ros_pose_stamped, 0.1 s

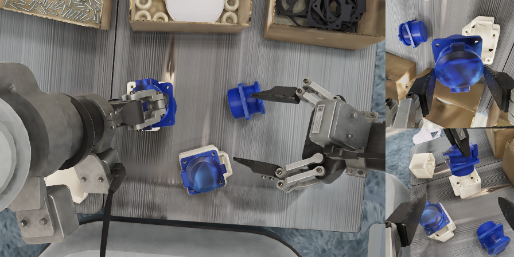R 304 -49 197, 1 79 -61, 96 -17 -20, 82. L 322 81 156, 22 -33 -92, -21 90 -38, 53. Camera 310 37 712, -3 -4 -100, 12 -99 4
right_pose: {position: {x: 0.3039, y: -0.0486, z: 0.1971}, orientation: {x: -0.715, y: -0.542, z: -0.272, w: 0.348}}
right_gripper: {position: 0.0816}
left_pose: {position: {x: 0.3219, y: 0.0805, z: 0.1556}, orientation: {x: -0.126, y: 0.971, z: -0.182, w: 0.088}}
left_gripper: {position: 0.0527}

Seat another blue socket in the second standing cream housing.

right_pose: {position: {x: 0.3308, y: -0.0419, z: 0.2055}, orientation: {x: -0.769, y: -0.491, z: -0.120, w: 0.392}}
right_gripper: {position: 0.0845}
left_pose: {position: {x: 0.3264, y: 0.0894, z: 0.1446}, orientation: {x: -0.076, y: 0.989, z: -0.045, w: 0.120}}
left_gripper: {position: 0.0368}
